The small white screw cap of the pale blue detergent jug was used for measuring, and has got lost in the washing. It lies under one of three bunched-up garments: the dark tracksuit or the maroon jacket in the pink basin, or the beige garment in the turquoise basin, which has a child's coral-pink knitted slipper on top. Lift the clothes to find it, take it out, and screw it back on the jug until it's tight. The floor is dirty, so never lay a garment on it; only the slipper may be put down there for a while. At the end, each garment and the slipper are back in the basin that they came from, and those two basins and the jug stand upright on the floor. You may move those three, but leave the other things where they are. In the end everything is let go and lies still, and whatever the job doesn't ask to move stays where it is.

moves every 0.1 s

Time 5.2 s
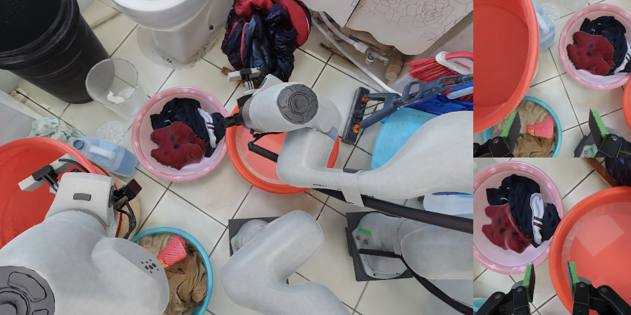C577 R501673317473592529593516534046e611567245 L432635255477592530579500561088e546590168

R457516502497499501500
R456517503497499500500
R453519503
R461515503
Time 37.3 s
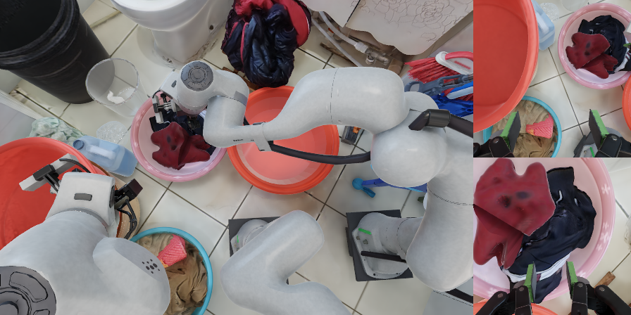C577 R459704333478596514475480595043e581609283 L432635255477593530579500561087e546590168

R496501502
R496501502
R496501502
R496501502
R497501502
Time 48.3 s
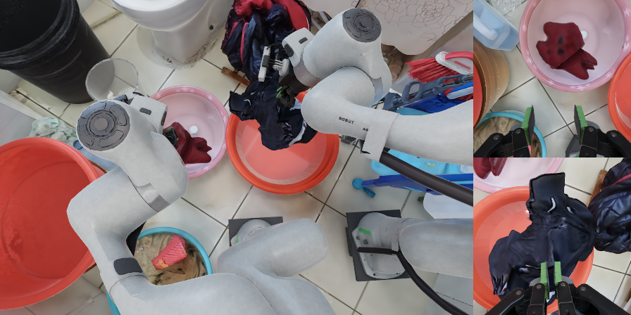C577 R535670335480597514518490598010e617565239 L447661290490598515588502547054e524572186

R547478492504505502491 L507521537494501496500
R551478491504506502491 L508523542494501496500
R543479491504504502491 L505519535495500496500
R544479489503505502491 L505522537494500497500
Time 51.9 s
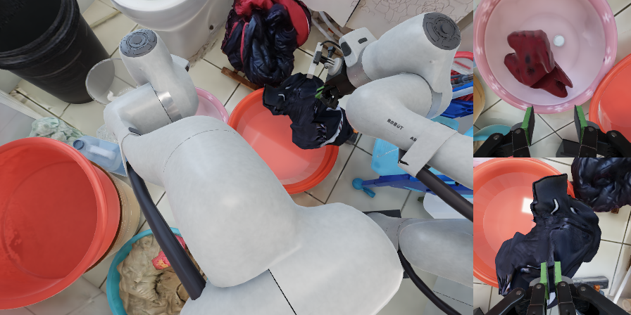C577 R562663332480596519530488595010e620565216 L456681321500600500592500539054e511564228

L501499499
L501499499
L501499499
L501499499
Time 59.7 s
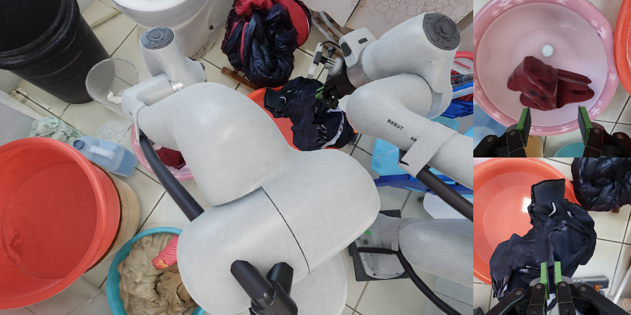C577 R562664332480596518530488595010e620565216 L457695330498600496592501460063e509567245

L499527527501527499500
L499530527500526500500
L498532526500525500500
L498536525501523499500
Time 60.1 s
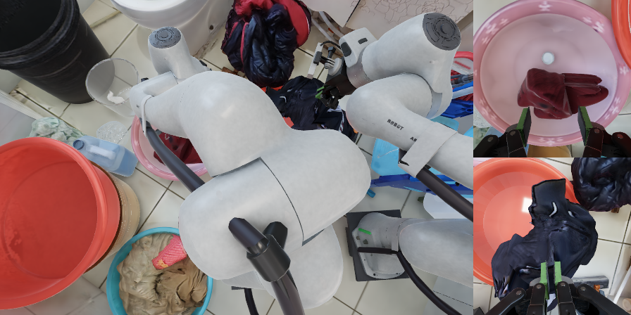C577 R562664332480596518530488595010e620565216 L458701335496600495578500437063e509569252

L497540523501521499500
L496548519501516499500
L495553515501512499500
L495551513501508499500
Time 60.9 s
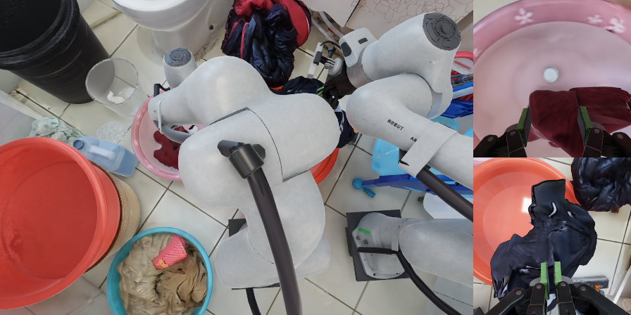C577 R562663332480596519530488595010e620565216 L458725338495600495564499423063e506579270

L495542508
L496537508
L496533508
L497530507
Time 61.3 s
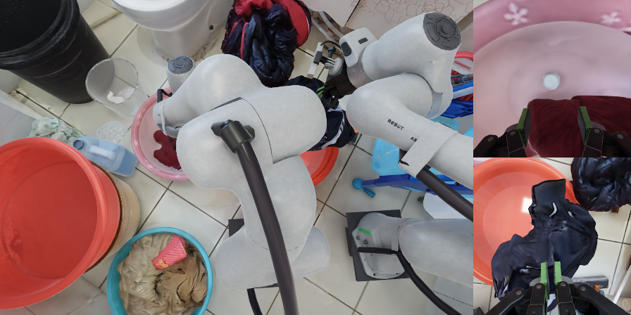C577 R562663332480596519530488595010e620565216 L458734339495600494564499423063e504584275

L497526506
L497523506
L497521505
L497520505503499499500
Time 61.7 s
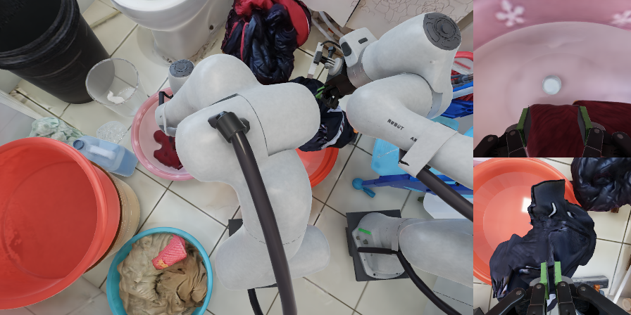C577 R562663332480596519530488595010e620565216 L458738339495600494564499423063e503587278

L497520505503499499500
L498520505
L498518505
L498515505502499498500
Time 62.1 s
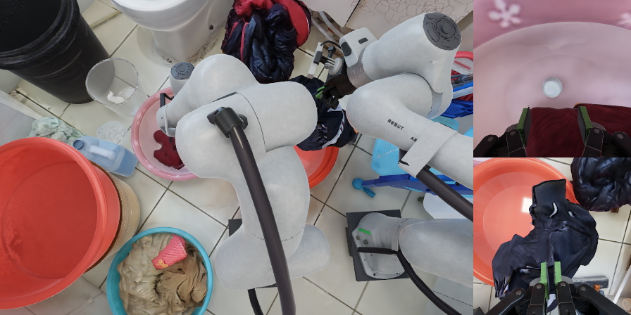C577 R562663332480596519530488595010e620565216 L458740339495600495564499423063e503588279

L498512505502499498500
L498511505503499498500
L498510504503499498500
L498510503502499498500
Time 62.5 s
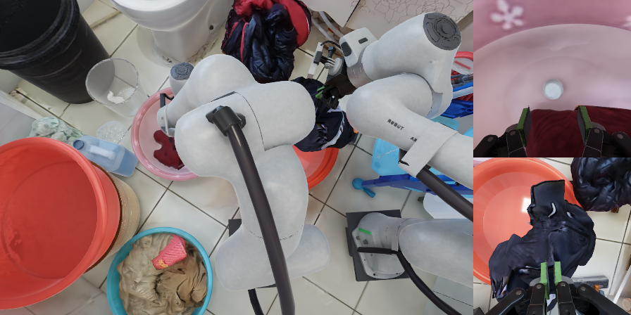C577 R562663332480596519530488595010e620565216 L458742339496600495564499423063e502589280

L498509502
L498507502
L499504502
L500501502
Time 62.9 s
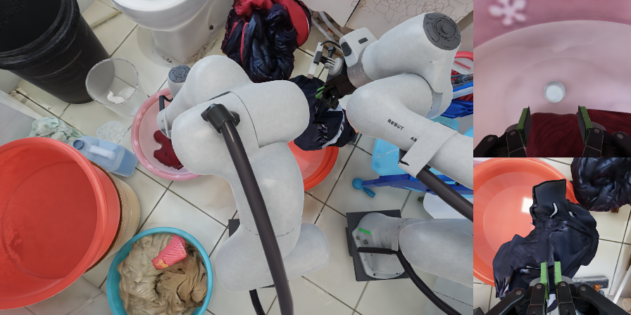C577 R562663332480596519530488595010e620565216 L457744340497600496564499423063e501591281

hold
L501498500
L501498499
L501498499
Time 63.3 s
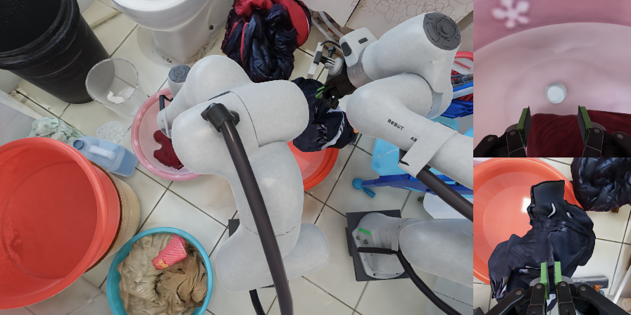C577 R562663332480596519530488595010e620565216 L457744340497600496564499423063e501591281

L501498499
L501498499
L501498499
L501498499
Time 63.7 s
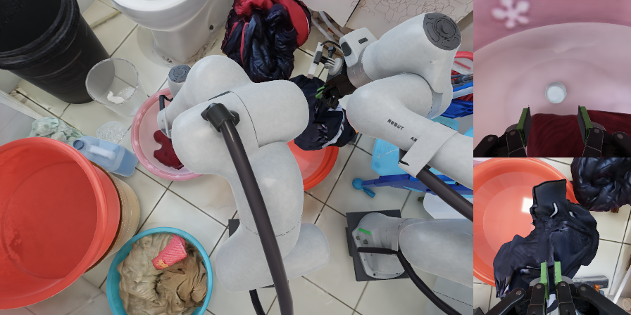C577 R562663332480596519530488595010e620565216 L457744340497600496564499423063e501591281

L501498499
L501498499
L501498499
L501498499
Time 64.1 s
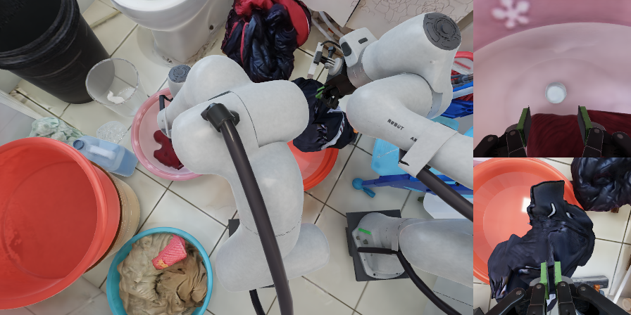C577 R562663332480596519530488595010e620565216 L457744340497600496564499423063e501591281

L501498499
L501498498
L501498498
L501499498
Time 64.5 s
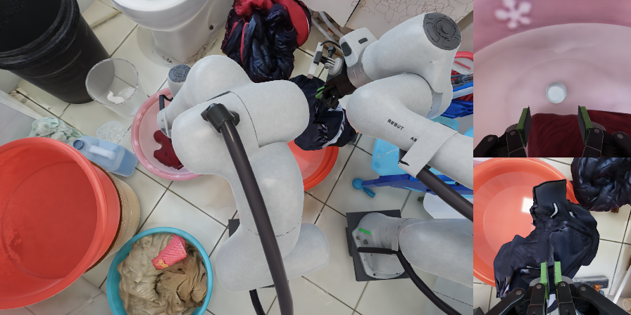C577 R562663332480596519530488595010e620565216 L457744341496600497564500423063e501591281

L501499498
L501500497
L501500497
L501500497
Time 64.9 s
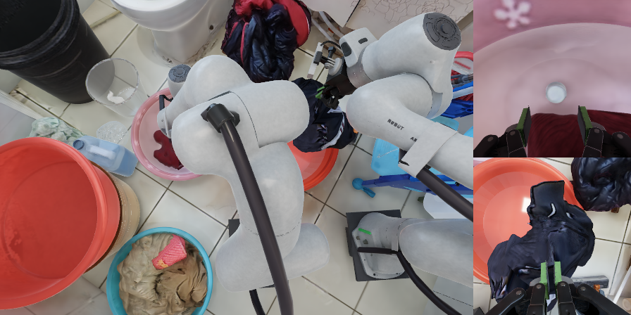C577 R562663332480596519530488595010e620565216 L457744340497600497564500423063e501591281

L501499498
hold
hold
hold
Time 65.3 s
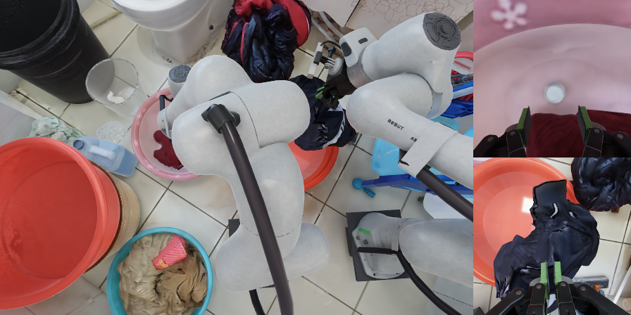C577 R562663332480596519530488595010e620565216 L457744340497600497564500423063e501590281

hold
hold
hold
hold
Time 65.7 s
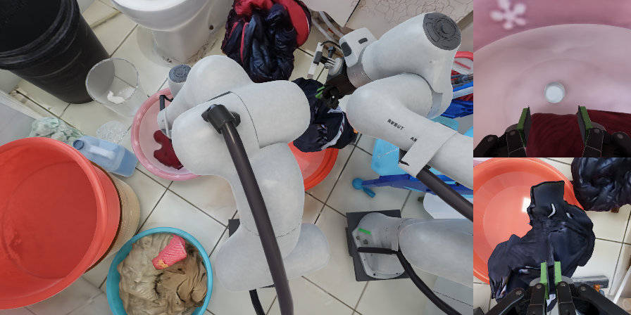C577 R562663332480596519530488595010e620565216 L457743340497600496564499423063e501590281

hold
hold
hold
hold
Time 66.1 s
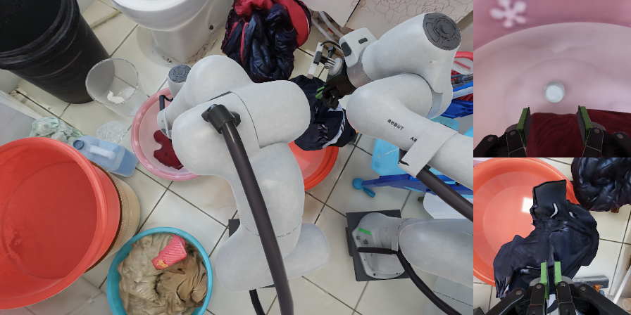C577 R562663332480596518530488595010e620565216 L457743340497600496564499423063e501590281

hold
hold
hold
hold
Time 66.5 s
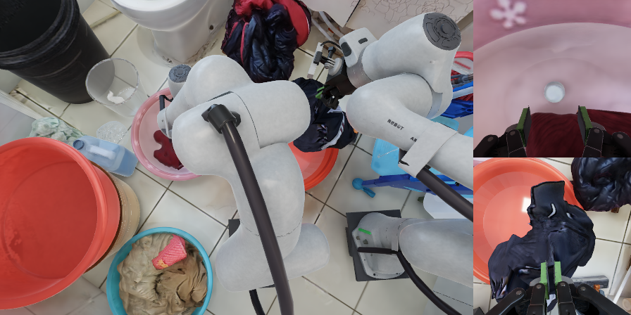C577 R562663332480596518530488595010e620565216 L457743340497600496564499423063e501590281

hold
hold
hold
hold
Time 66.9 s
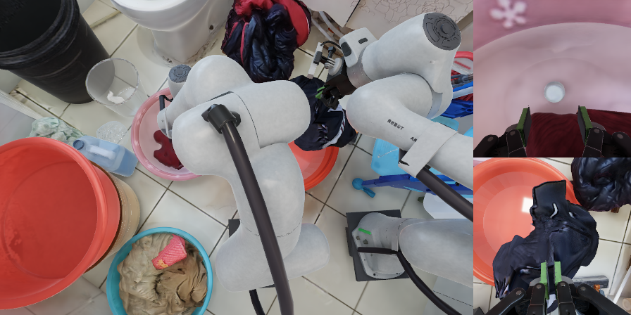C577 R562663332480596519530488595010e620565216 L457743340497600496564499423063e501590281

hold
hold
hold
hold
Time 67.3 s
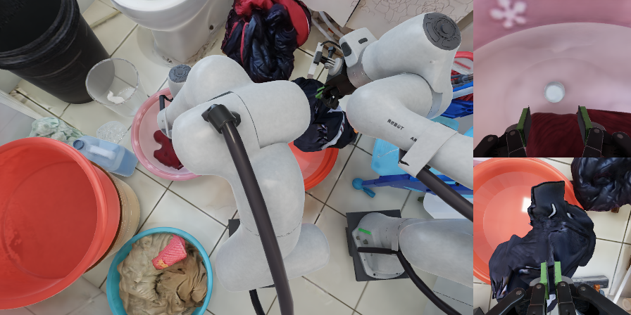C577 R562663332480596519530488595010e620565216 L457743340497600496564499423063e501590281

hold
hold
hold
hold
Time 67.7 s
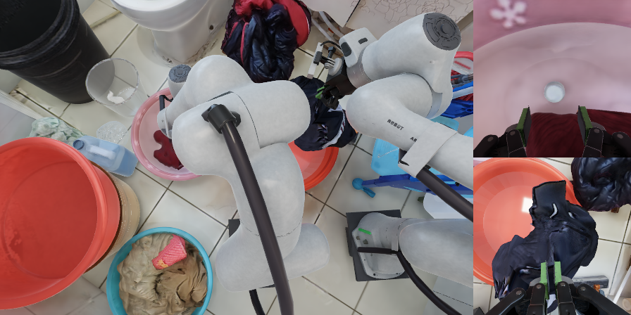C577 R562664332480596518530488595010e620565216 L457743340497600496564499423063e501590281

hold
hold
hold
hold
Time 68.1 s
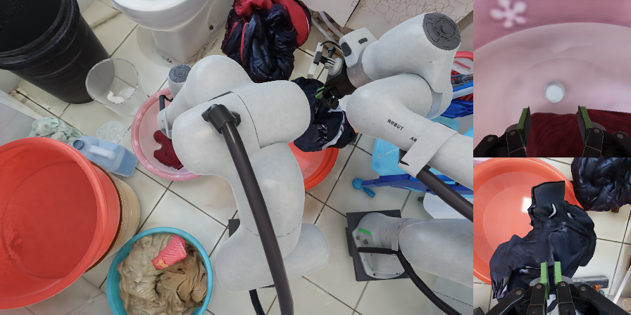C577 R562664332480596519530488595010e620565216 L457743340497600496564499423063e501590281

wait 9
L498514498
L496526497
L495528497
L493534498
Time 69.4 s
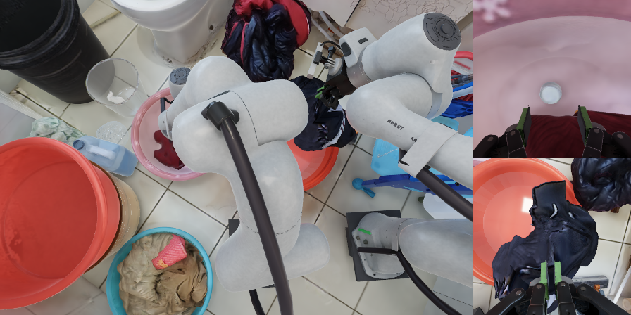C577 R562664332480596519530488595010e620565216 L457747338497600494564498423063e501592282

L492534501
L492532503503500500500
L494526505503500500500
L496523506503501500500
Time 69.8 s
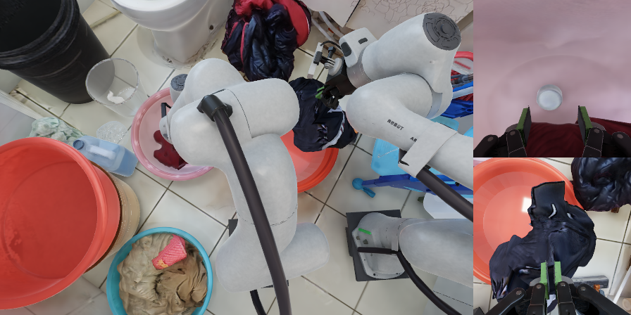C577 R562664332480596519530488595010e620565216 L456754336496600493565498424063e499597286

L497520506503501500500
L497518506504501499500
L498515506504501499500
L497515505504500499500
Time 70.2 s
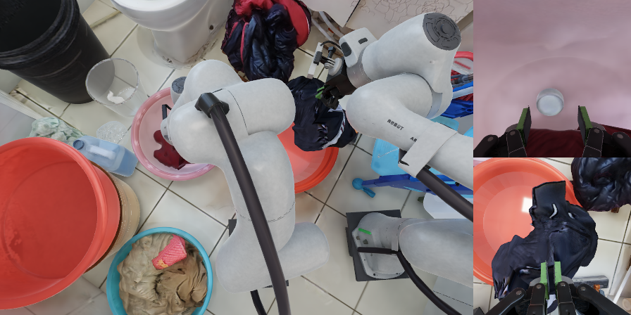C577 R562664332480596519530488595010e620565216 L455757336496600494564498424063e498599287

L497515505503500499500
L497516505503500499500
L498517506503501499500
L498515506503501499500
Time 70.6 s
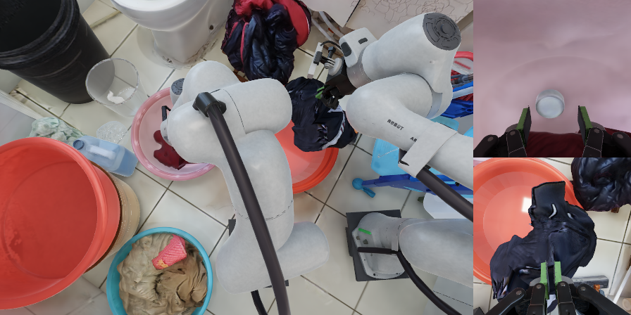C577 R562664332480596519530488595010e620565216 L455759336496600493565498424063e497601288

L498512506504501500500
L498510506504501500500
L499508506504501499500
L500507505503500499500
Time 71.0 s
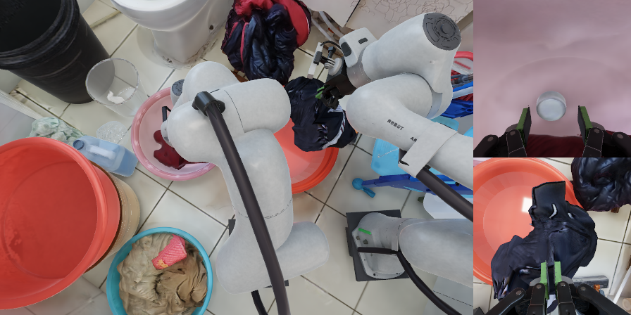C577 R562664332480596519530488595010e620565216 L455760336496600494564498423063e496602288

L500507505503500499500
L499506504
L499505503
L500504502
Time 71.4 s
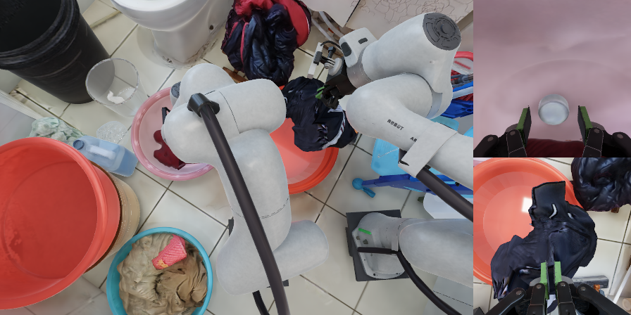C577 R562663332480596519530488595010e620565216 L454762337496600496564500423063e495603288

L500502502
hold
L501499501
L501498500
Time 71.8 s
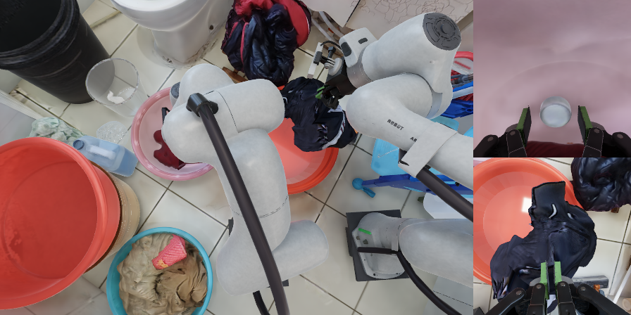C577 R562663332480596519530488595010e620565216 L454762337496600497564500423063e494603288

L501498499
L501498499
L501498499
L501498499
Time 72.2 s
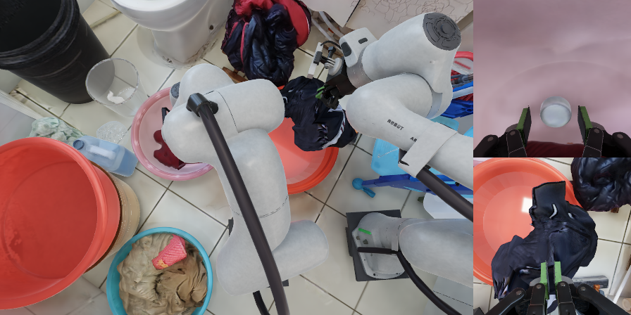C577 R562663332480596519530488595010e620565216 L454762337497600497564500424063e494603288

L501498499
L501498499
L501498499
L501498499
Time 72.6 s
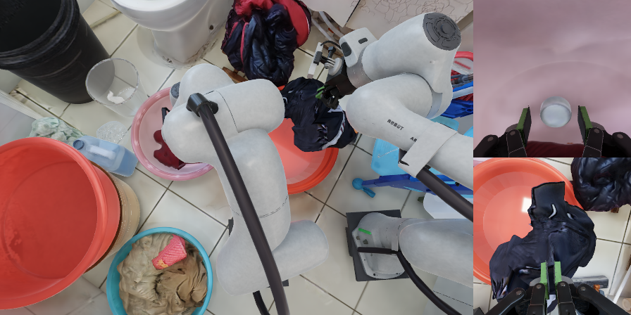C577 R562663332480596519530488595010e620565216 L454762337497600497564500423063e494603288

L501498499500500500460
L501498499500500500460
L500499498500500500460
L500498498500500500460
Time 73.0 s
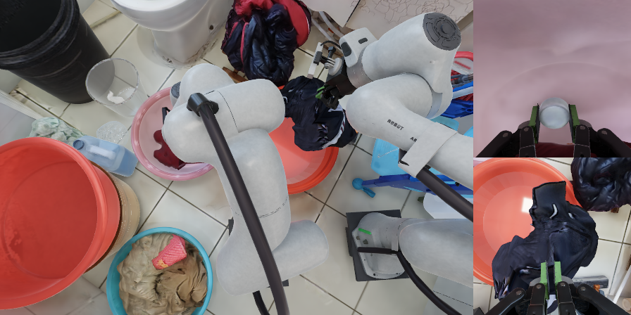C577 R562663332480596519530488595010e620565216 L454762338497600497564500423040e494603288

L500498498500500500460
L500499498500500500460
L500499498500500500460
L500499498
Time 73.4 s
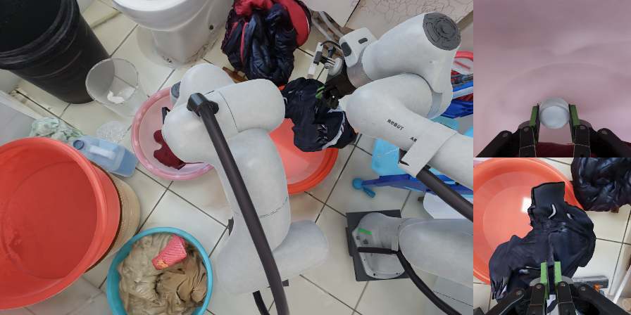C577 R562663332480596519530488595010e620565216 L454762338497600497564500423040e494603288

L500499498
L500499498
hold
hold
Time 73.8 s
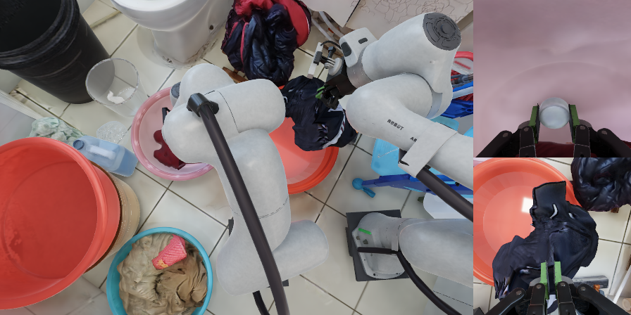C577 R562663332480596519530488595010e620565216 L455762337497600497564500423040e494603288

hold
hold
hold
hold
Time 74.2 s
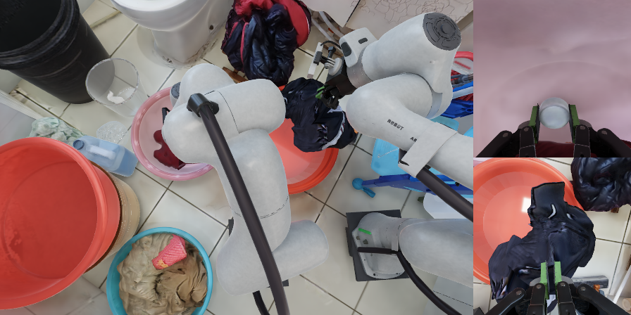C577 R562663332480596519530488595010e620565216 L455762337497600497564500423040e494603288

hold
hold
hold
hold
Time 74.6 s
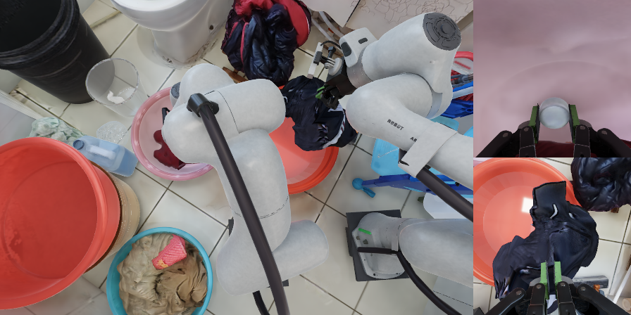C577 R562663332480596519530488595010e620565216 L455762337497600497564500423040e494603288

hold
hold
hold
hold
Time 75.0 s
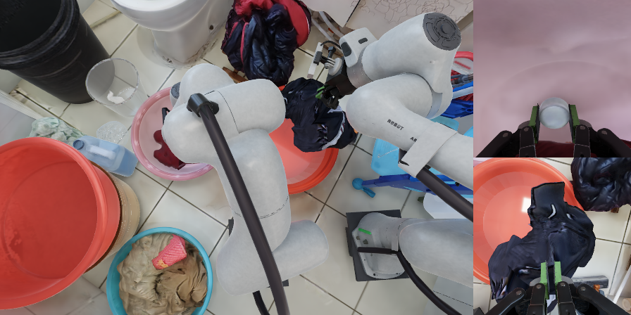C577 R562663332480596519530488595010e620565216 L455762337497600497564500423040e494603288

hold
hold
hold
hold
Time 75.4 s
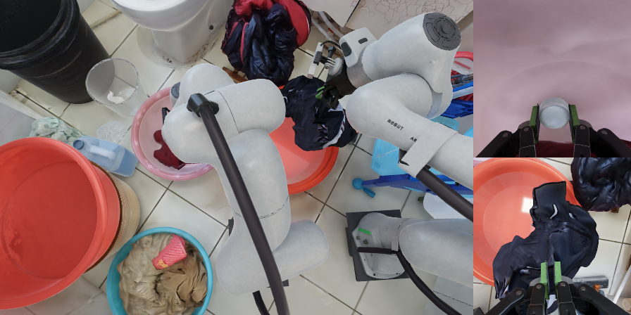C577 R562663332480596519530488595010e620565216 L454762337497600497564500423040e494603288

hold
hold
hold
hold
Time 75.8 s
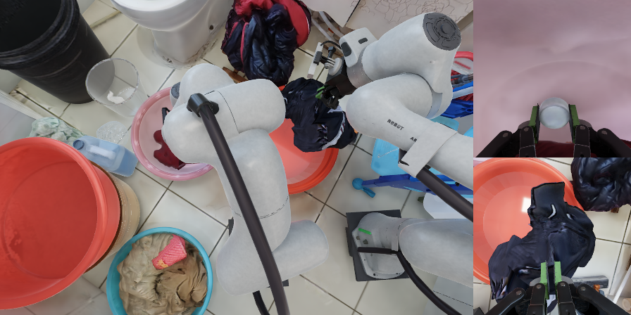C577 R562663332480596519530488595010e620565216 L454762337497600497564500423040e494603288

hold
hold
hold
hold
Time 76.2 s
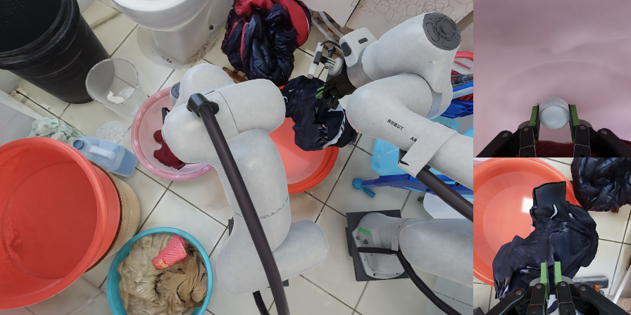C577 R562663332480596519530488595010e620565216 L454762337497600497564500423040e494603288

hold
hold
hold
hold
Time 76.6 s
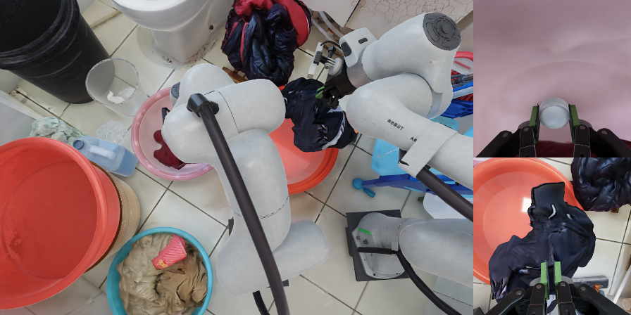C577 R562663332480596519530488595010e620565216 L454762337497600497564500423040e494603288

hold
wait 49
L502485503
L504469505
L507447507
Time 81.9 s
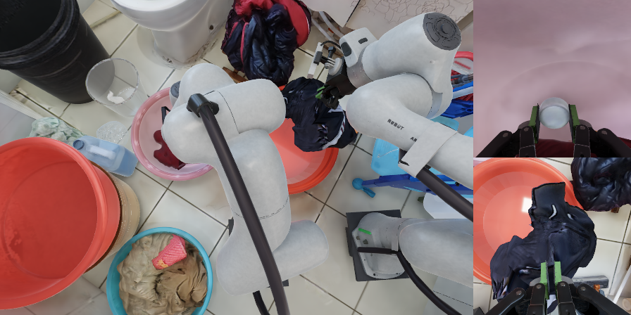C577 R562663332480596519530488595010e620565216 L454760339496600498564501423040e495601287

L511428507
L513414501
L512431493497499500490
L511430486497498500490
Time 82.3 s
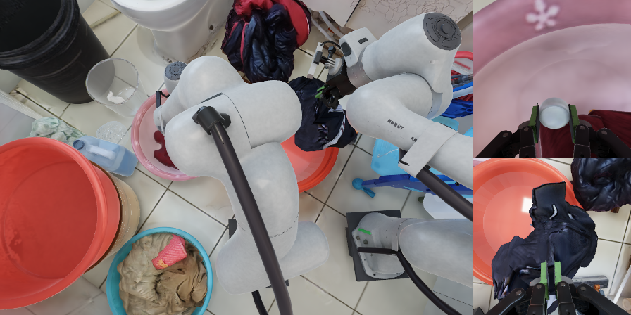C577 R562663332480596519530488595010e620565216 L454740345497600500562502422040e499590279

L510431482496497500490
L509426482496497500490
L506421484497496500490
L505419485498495500490
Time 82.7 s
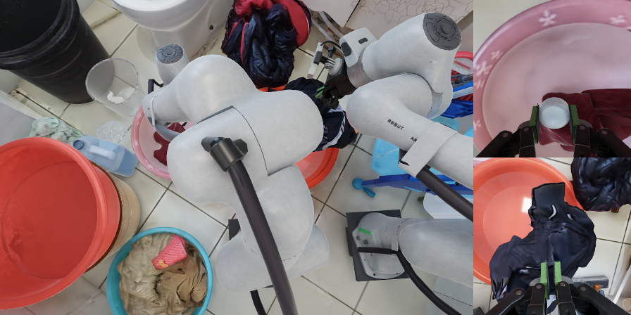C577 R562663332480596519530488595010e620565216 L454721344496600499563501422040e502580269

L497429483498491500490
L490441481497487500490
L479457481497482500490
L471470482496478500490
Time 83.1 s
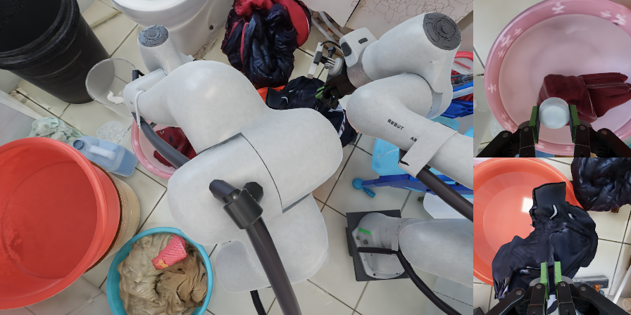C577 R562663332480596519530488595010e620565216 L449704341496600498571501429040e504573259

L477482488496483501490
L472487490496481500490
L468489492496479500490
L472491493496481500490
